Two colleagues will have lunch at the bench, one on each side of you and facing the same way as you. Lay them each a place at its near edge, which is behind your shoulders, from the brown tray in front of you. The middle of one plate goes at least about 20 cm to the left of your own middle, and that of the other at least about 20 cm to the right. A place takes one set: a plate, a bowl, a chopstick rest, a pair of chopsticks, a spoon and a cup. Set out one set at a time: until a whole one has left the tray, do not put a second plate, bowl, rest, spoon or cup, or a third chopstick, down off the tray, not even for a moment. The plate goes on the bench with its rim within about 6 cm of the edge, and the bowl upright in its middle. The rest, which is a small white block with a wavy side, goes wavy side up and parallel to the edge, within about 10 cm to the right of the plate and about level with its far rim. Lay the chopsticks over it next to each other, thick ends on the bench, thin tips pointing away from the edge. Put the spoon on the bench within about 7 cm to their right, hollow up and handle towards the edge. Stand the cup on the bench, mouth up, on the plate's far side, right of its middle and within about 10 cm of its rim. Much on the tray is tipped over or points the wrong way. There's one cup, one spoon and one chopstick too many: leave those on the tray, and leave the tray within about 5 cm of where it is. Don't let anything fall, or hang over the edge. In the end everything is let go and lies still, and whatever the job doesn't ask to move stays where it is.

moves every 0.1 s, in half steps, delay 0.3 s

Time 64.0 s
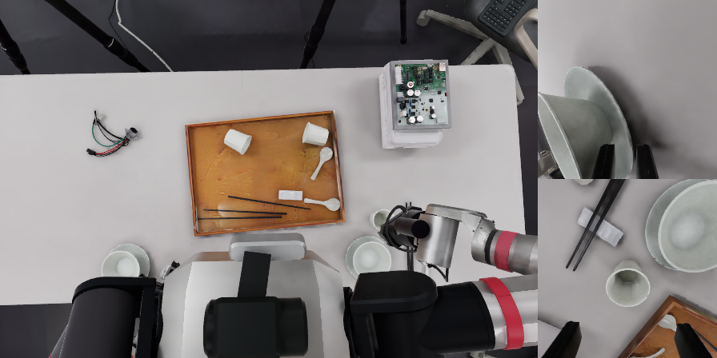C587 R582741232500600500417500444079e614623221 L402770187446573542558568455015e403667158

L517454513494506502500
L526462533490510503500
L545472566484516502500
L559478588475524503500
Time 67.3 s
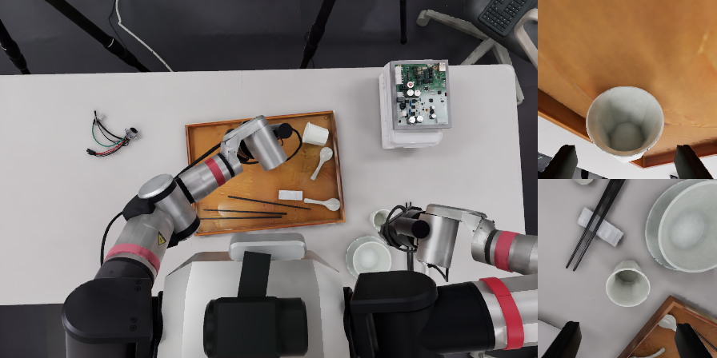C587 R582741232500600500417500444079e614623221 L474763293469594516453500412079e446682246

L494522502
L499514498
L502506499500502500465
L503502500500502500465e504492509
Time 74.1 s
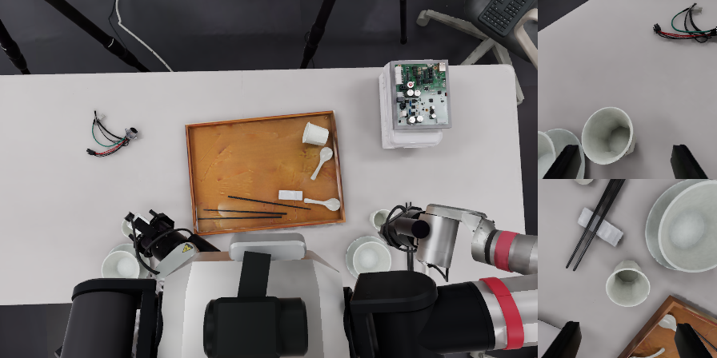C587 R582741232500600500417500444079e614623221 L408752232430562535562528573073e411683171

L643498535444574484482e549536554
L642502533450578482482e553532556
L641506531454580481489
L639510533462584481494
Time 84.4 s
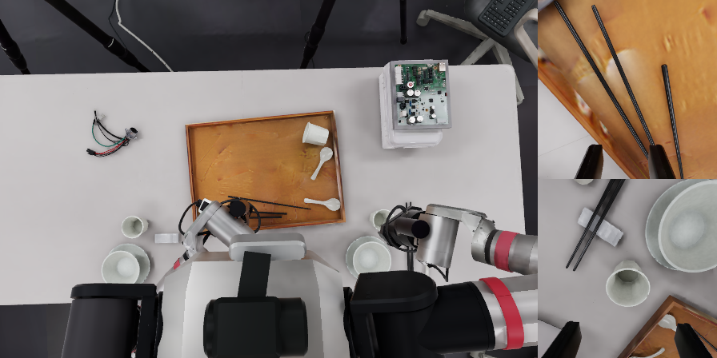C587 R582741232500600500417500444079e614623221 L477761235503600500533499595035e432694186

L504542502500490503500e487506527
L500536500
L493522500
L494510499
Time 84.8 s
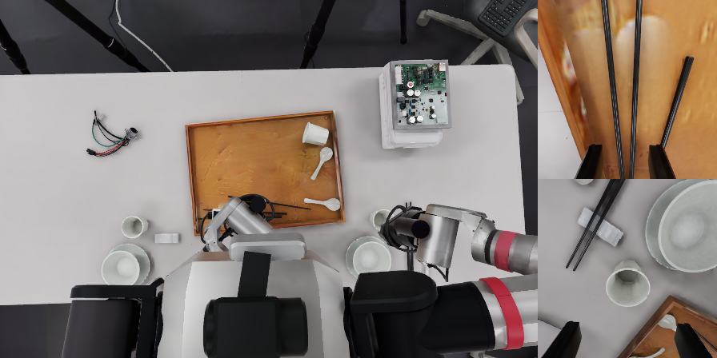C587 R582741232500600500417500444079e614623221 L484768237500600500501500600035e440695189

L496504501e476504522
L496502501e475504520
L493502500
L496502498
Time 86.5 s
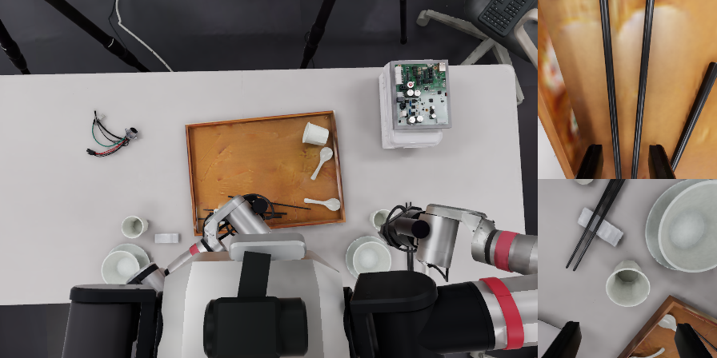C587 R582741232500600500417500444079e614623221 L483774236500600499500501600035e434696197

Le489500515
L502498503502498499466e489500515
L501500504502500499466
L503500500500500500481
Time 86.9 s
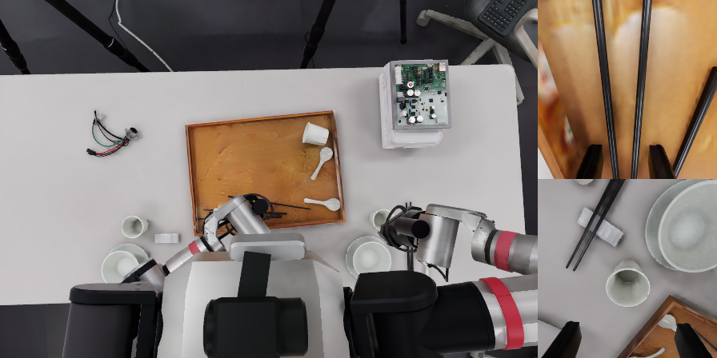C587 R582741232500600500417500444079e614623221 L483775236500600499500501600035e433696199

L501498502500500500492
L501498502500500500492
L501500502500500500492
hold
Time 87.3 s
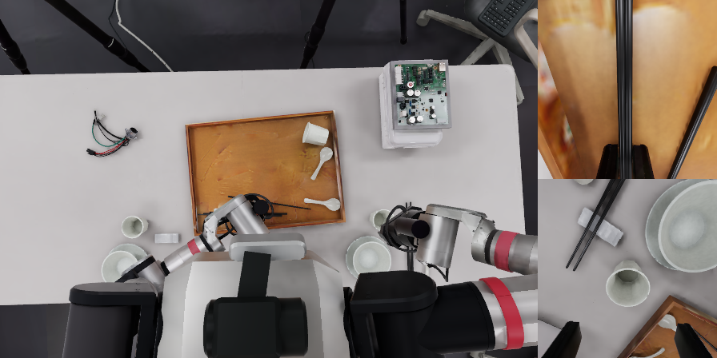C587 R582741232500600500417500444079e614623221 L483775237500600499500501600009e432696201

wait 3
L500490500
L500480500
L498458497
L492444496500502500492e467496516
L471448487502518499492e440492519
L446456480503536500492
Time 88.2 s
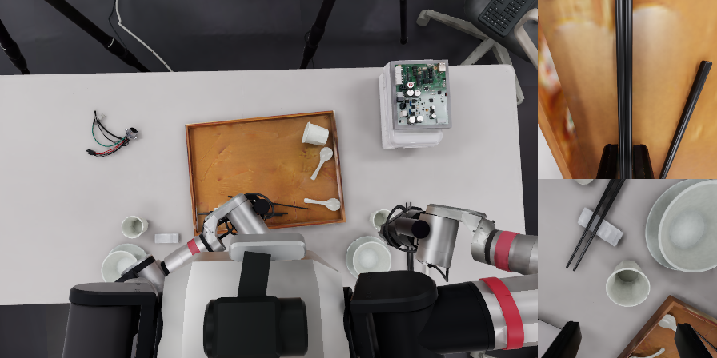C587 R582741232500600500417500444079e614623221 L483772237500600499500501600009e430696201

L414470459503554500492
L393482447503568500492
L374492438502574503492
L371492438502578503492
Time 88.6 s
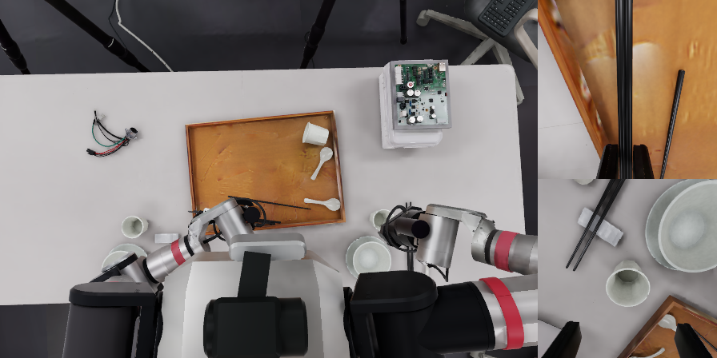C587 R582741232500600500417500444079e614623221 L476762233501600500519500598009e418693203

L367498435502580503492
L370502436502580503492
L369506434502578506492e419392490
L372508435502576506492e437398488
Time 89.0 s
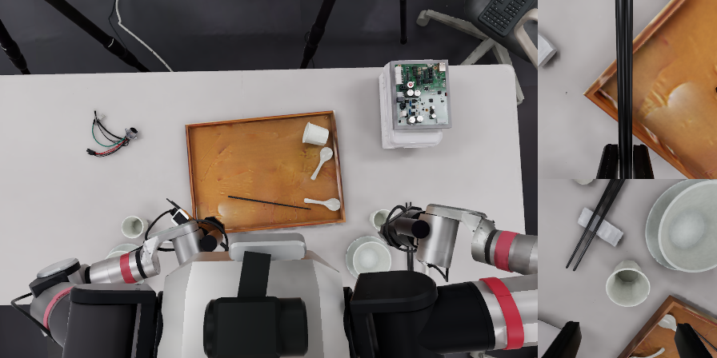C587 R582741232500600500417500444079e614623221 L450760221501600503569498573009e391679201

L390518444501564504492
L410524454501552504492
L446534473500530503492
L470542482500514503492
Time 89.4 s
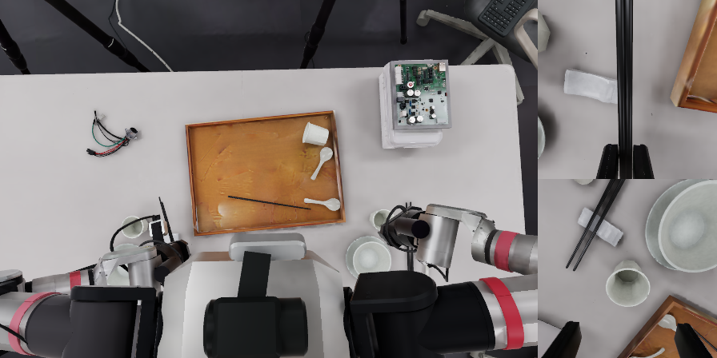C587 R582741232500600500417500444079e614623221 L425761209501600505597498523009e375659200

L492540496500506500492
L499536498
L503526500
L502518499
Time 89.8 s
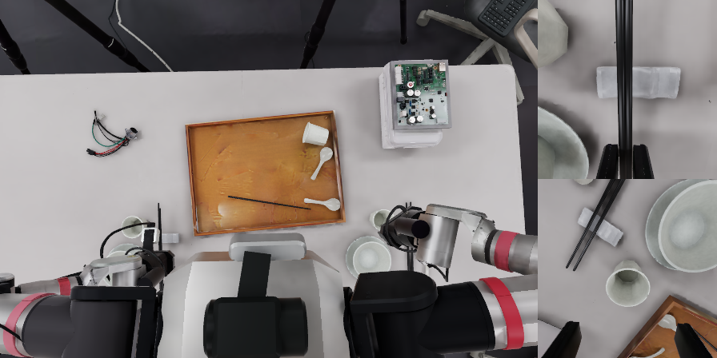C587 R582741232500600500417500444079e614623221 L414769204500600505600500503009e374656200

L502510499
hold
hold
hold
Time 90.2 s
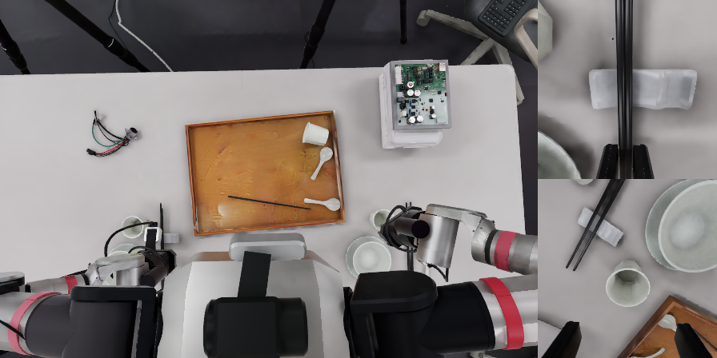C587 R582741232500600500417500444079e614623221 L414774204500600505600500503009e376659200

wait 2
L500500500500500500521
L500500500500500500521
L500500500500500500515
hold
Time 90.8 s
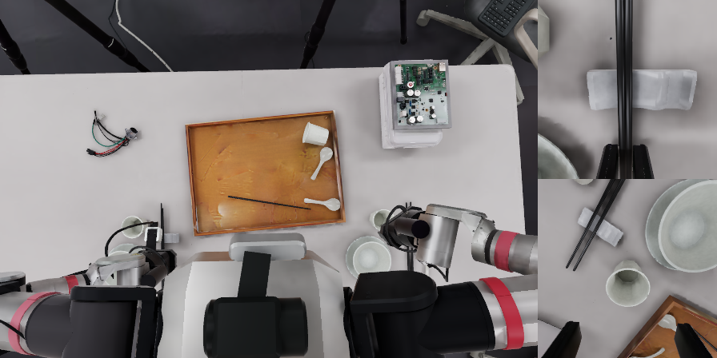C587 R582741232500600500417500444079e614623221 L414774204500600505600500503011e376659200

hold
hold
hold
R486502505501492502500 L500488500
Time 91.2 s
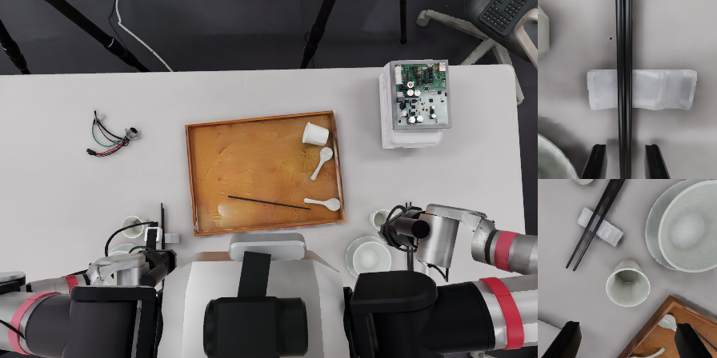C587 R582741232500600500417500444079e614624221 L414774204500600505600500503028e375659200

R474504509502486503500 L500478500
R440516519503470510494 L497450500
R413526526502454513494 L496428501
R391540534506446515479 L496422501
R380550539510440517481 L496424501
R381560537511438519473 L497448500
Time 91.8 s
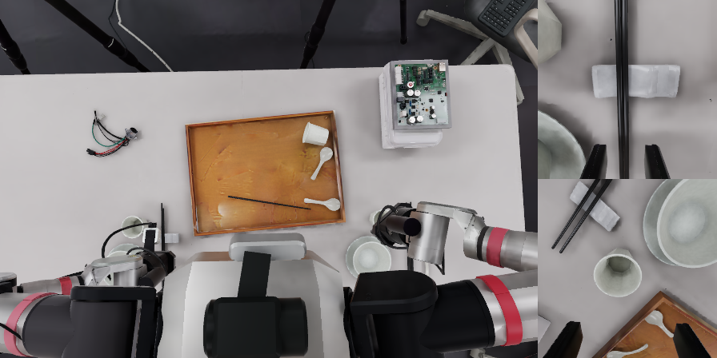C587 R574743235495600501428497430075e613629223 L415767204500600505600500503028e373654200

R385566536512442516481 L497470502
R411556527511456512478 L497486502
R435544520509468509486 L497494502
R468526511504484505493
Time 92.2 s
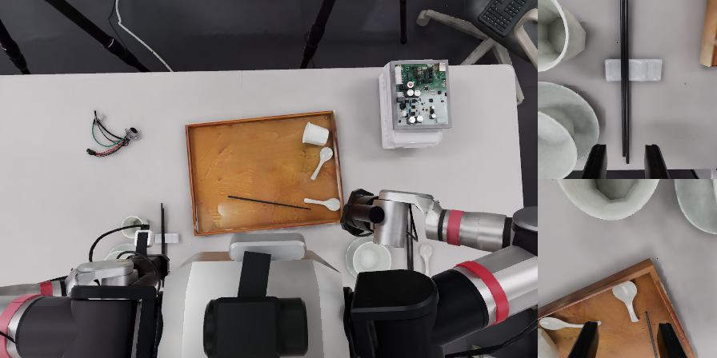C587 R547756243481598503471497404040e607650231 L415753204500600505600500503028e370645202

R486508505502494503500
Re500508493
R497502500
hold
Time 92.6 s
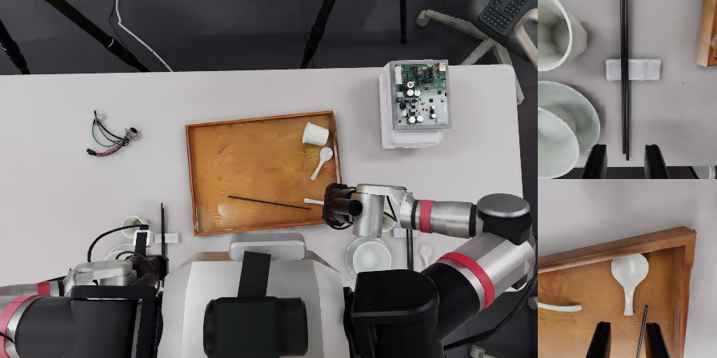C587 R539762246476597504485500401026e602659235 L415753204500600505600500502028e370644202

hold
hold
hold
hold
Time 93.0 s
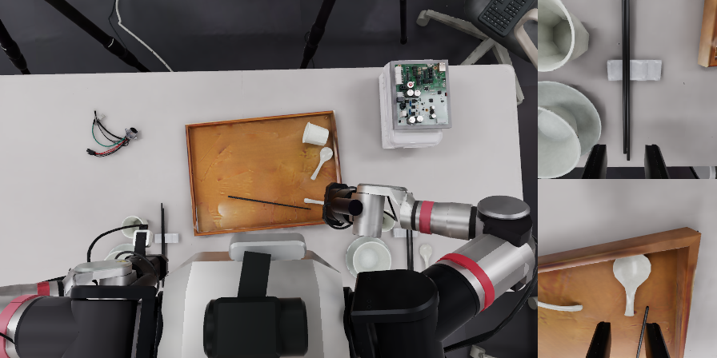C587 R539762246476597504486501401026e602660234 L415753204500600505600500503028e370643202

hold
R494516499
R492530499
R488540501500502500500
R490544500
R490536500
R492530499
R494518499
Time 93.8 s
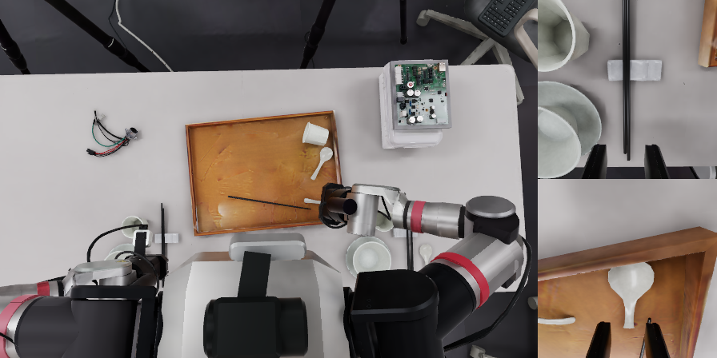C587 R537769246476597504485500401026e599664234 L414753204500600505600500503028e370643202

R497510500
hold
hold
R500500500500500500473
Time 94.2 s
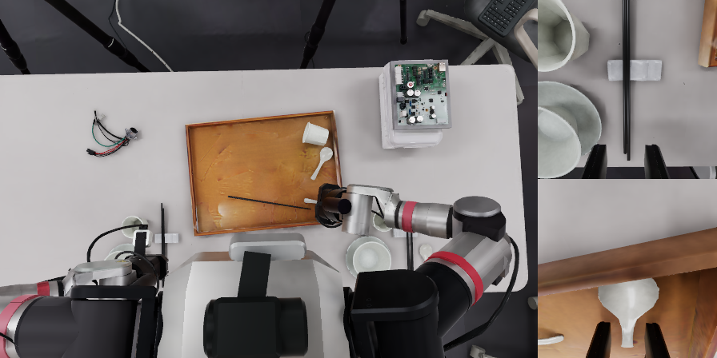C587 R536774246476597504485500401026e596668233 L414753204500600505600500503028e370643202

R500500500500500500473
R500500500500500500487
R500500500500500500487
R500500500500500500487
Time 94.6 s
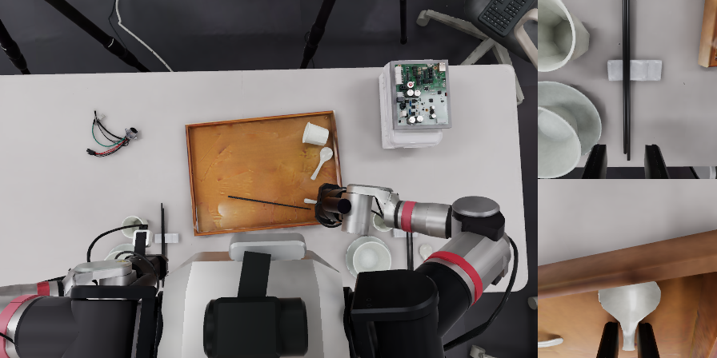C587 R536774246476597504485500401014e596668233 L414753204500600505600500503028e370643202

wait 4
R500490500
R500480500
R498458501
R497440502
R470444499
R445454495
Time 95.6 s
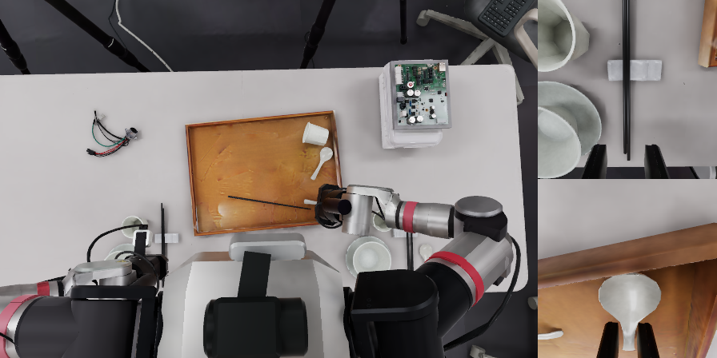C587 R535770246477597503485500401014e597667234 L414753204500600505600500503028e370643202

R404468490
R379480486
R359488483
R358494484e394582500
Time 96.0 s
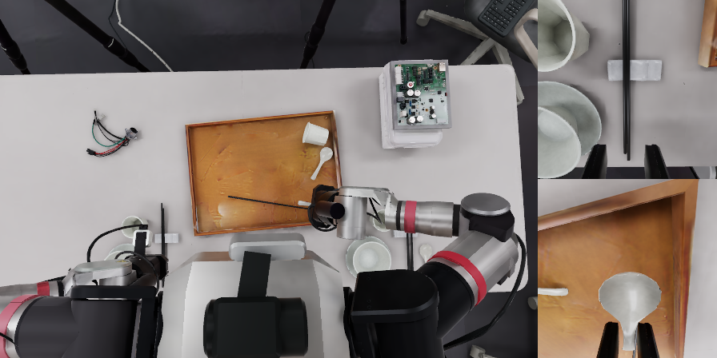C587 R527762245477597503484500401014e595667235 L414753204500600505600500503028e370643202

R358500484e384576490
R358506481
R377514483498498501490
R395518487
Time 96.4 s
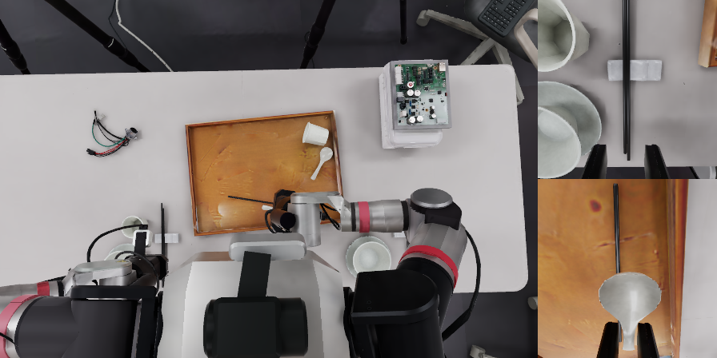C587 R499760241477597504485500401013e576682238 L414753204500600505600500503028e370643202

R433530492e429520480
R459538495e454514477
R487544499
R496540501
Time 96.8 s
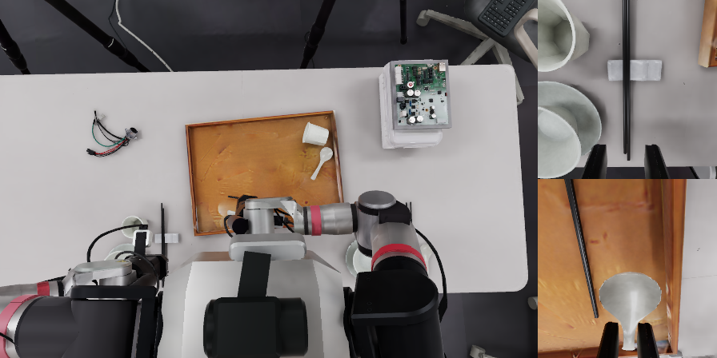C587 R474763238476597503486499401014e554690236 L414753204500600505600500503028e370643202

R503532500
R500522497
R499510498
R500504500
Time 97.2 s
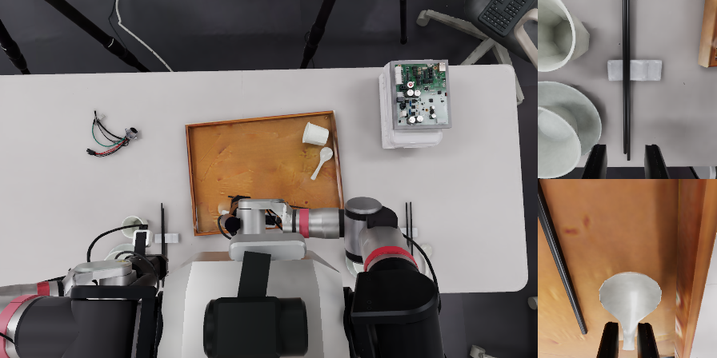C587 R471771238476597503486500401014e548692233 L414753204500600505600500503028e370643202

hold
hold
hold
hold
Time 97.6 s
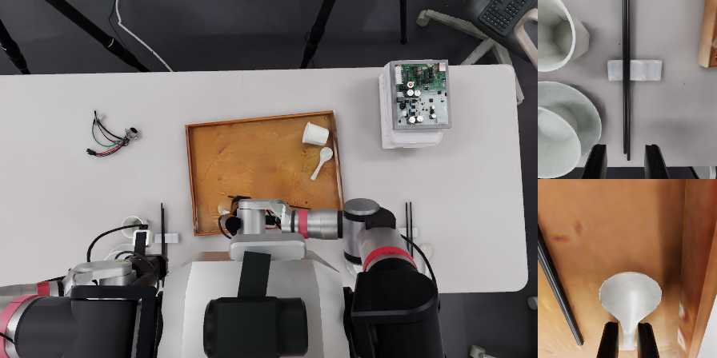C587 R471774237476597503486500401014e547692232 L414753204500600505600500503028e370643202

R500500500500500500514
R500500500500500500510
R500500500500500500506
hold
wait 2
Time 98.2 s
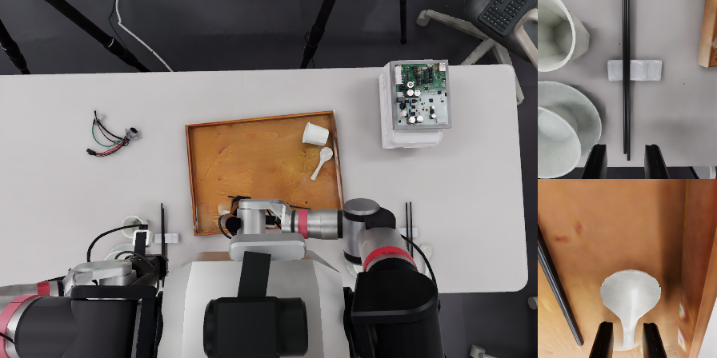C587 R471774237476597503486500401023e547692232 L414753204500600505600500503028e370644202

R500488500 L513498508500512500500
R500478500 L525496514500522500500
R507456503 L561496533500546500500
R514440505 L584496545498568501500
R537440513 L613498564497584500500
R561448520 L622504570498596501500
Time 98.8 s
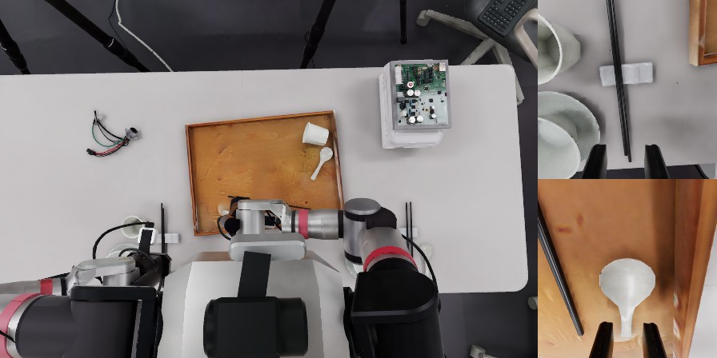C587 R471770237476597503486499401023e549692233 L418752206499600505599502488028e371647204

R598452530 L630512574499600498500
R619450535 L624520573497600500500
R633456537e626452490 L623530574500598500500
R632460536e624440480 L619536572500596500500e618546592
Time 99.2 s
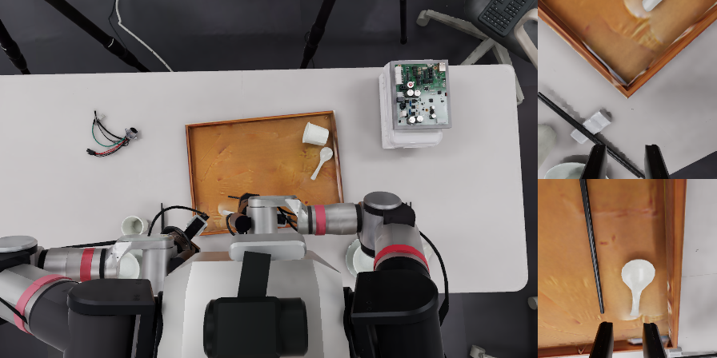C587 R481758240476597503486499401023e560688236 L440752218499600502571502430028e381664218

R635468536 L595532557498576501500e598528567
R634474539 L574528545500556500500
R635480536 L543518526500534500500
R635486536 L521508512500514500500
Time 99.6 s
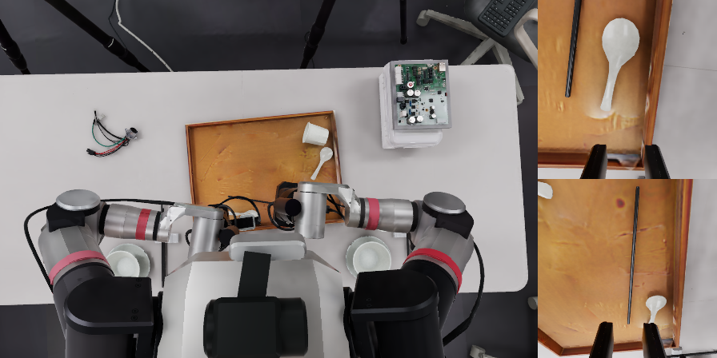C587 R507749248476597503486499401023e585677235 L464759233500600500508500400028e402676238

R632492536 L508504501
R630498537 L504502499
R601502528e530444476
R577504521e516466481
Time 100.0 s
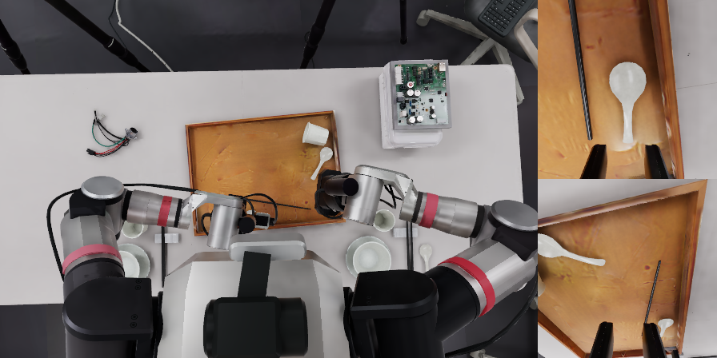C587 R535745255475597503487499401023e604657232 L472762238500600500487500401028e412678244

R540504511
R521502505
R504500499
R504500499
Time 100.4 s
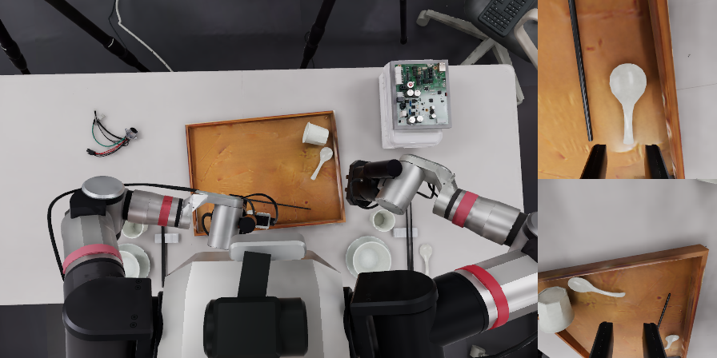C587 R553746260476597503487500401023e610646228 L472762238500600500486500401028e412678244

R504500499
R504500499
hold
hold
hold
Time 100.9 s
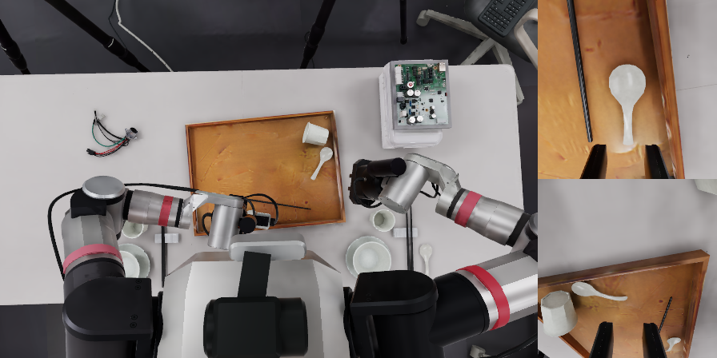C587 R555746261476597503486500401023e610645228 L472762237500600500486500401028e412678244

L502516499
L500532497
L498542497
L499546498
L500540497500498500500
L500530497
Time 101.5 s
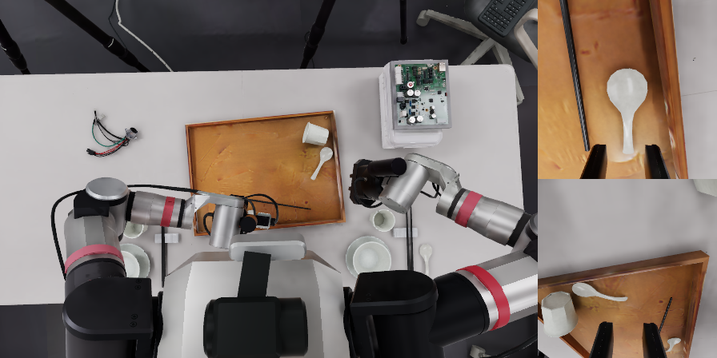C587 R555746261476597503486500401023e610645228 L472766237500600500486500401028e413679243

L499518498
L499510498
L499504498
hold
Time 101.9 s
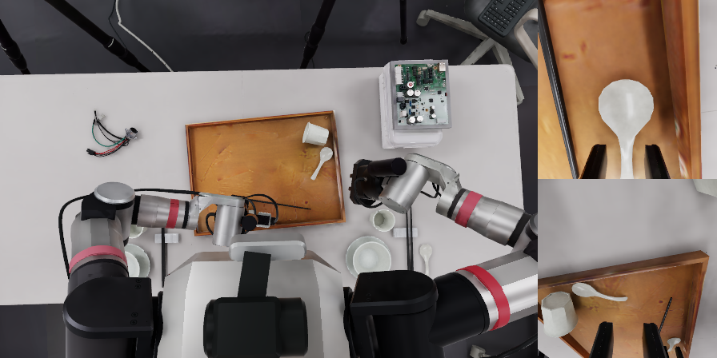C587 R555746261476597503486500401023e610645228 L472774237500600500487500401028e415682241

L500502500500500500472
L500502500500500500472
L500500500500500500486
L500500500500500500488
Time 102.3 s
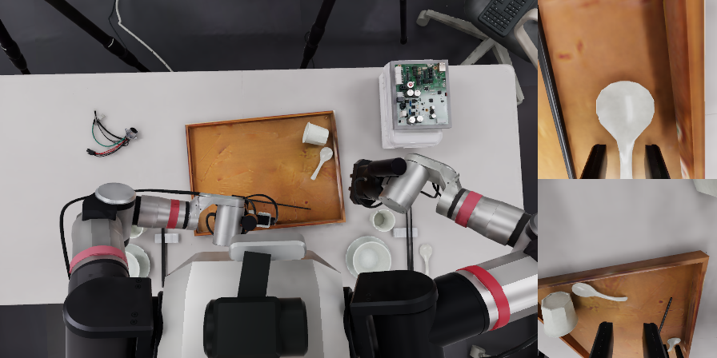C587 R555746261476597503486500401023e610645228 L472775237500600500487500401021e416682241

L500500500500500500488
L500500500500500500488
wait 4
L500490500
L500480500
L497458500500496500490
L494442499
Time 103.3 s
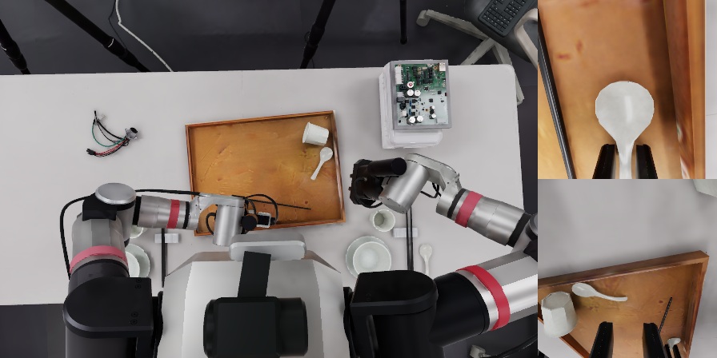C587 R555746261476597503486500401023e610645228 L472774237500600500486500401013e415682241

L477446482502476499490
L458456466502456499490
L430474434498432501490
L413484417498410501490
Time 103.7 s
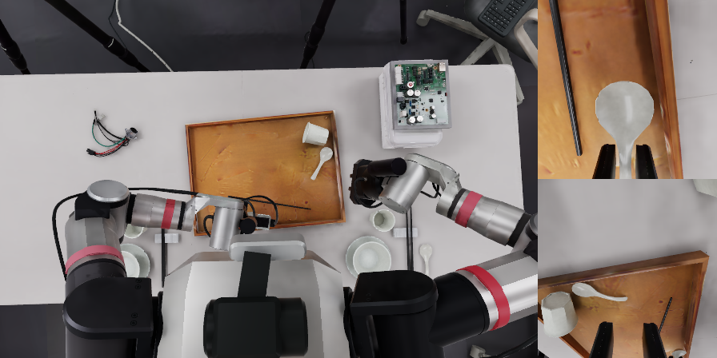C587 R555746261476597503486500401023e610645228 L471766235500600500491500400013e411680240

L399494400498402501490
L397498399498398501490
L395504396496396501490
L395508396497396500490
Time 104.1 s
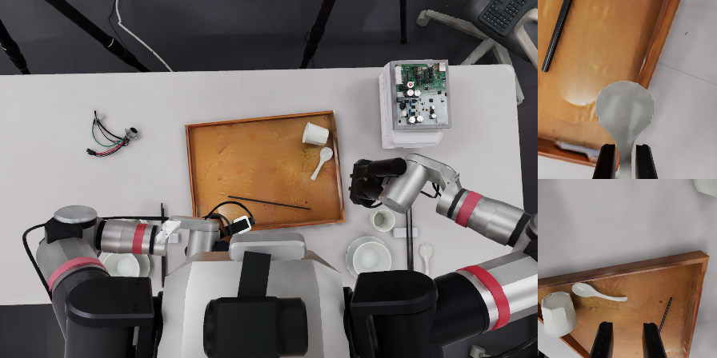C587 R555746261476597503486500401023e610645228 L457760222501600501546501411013e396678226

L406514407498410501490
L417520419497424502490
L444532449498450501490e491470440
L462540468498472501490e505494459
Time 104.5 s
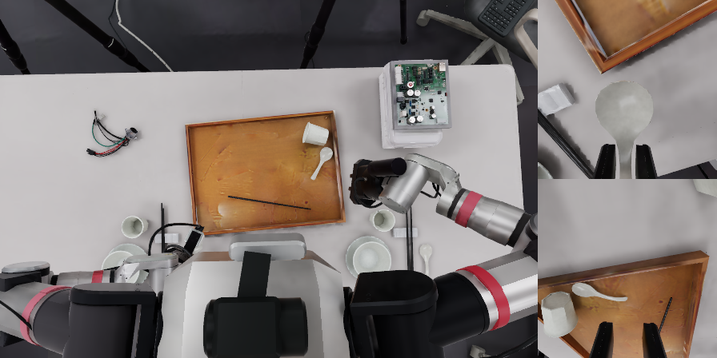C587 R555746261476597503486500401023e610645228 L436762201501600501595499469013e381667201

L487542489500486500490
L495540496
L501530504
L500522503
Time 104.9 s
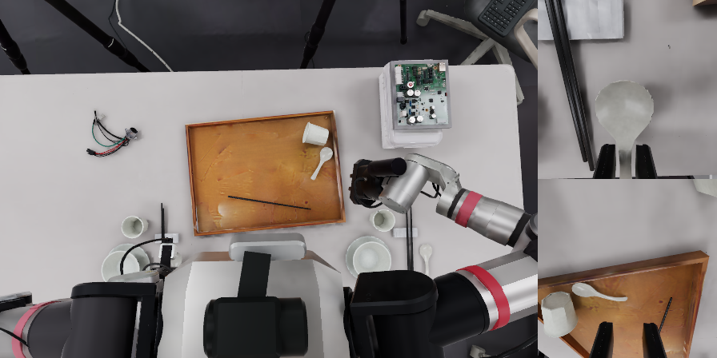C587 R555746261476597503486500401023e610645228 L426770191500600500600500502013e379662190

L501512502
L501506502
hold
hold
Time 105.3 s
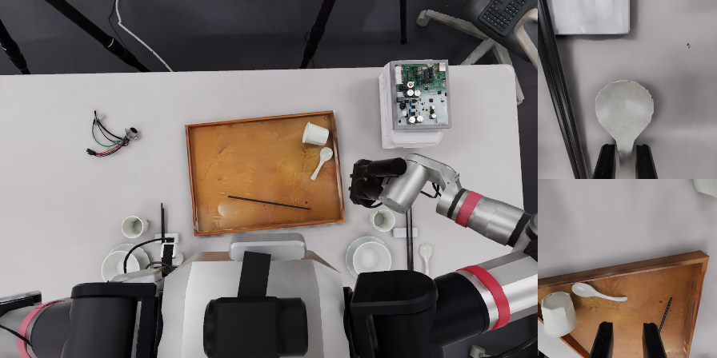C587 R555746261476597503486500401023e610645228 L426774191500600500600500502013e380665189

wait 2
L500500500500500500514
L500500500500500500511
L500500500500500500507
hold
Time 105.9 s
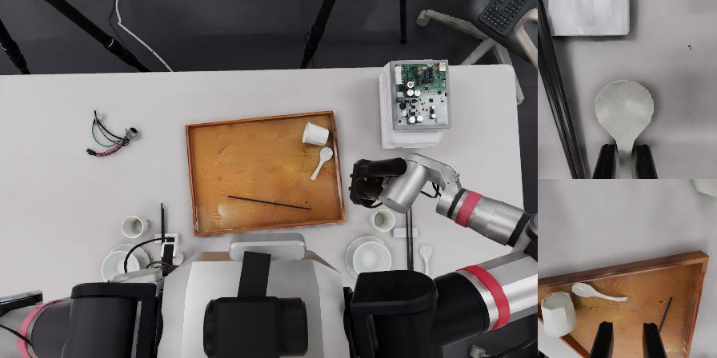C587 R555746261476597503486500401023e610645228 L426775192500600500600500502015e381665190

hold
hold
L500488500
L500478500
